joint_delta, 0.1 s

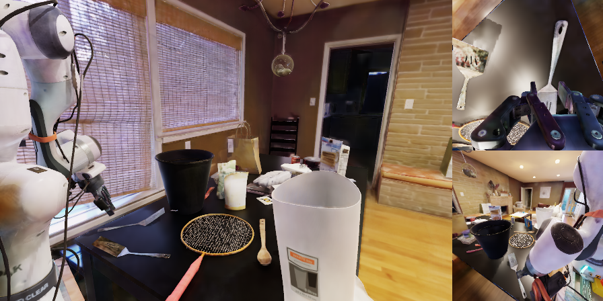R joints 33 3 20 -152 -54 151 127, 285 320 99, 36 -13 -92, 41 91 4, 37. Camera 8 -600 539, 70 68 -22, 70 -71 1

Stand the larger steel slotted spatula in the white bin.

R516557503535451486562501
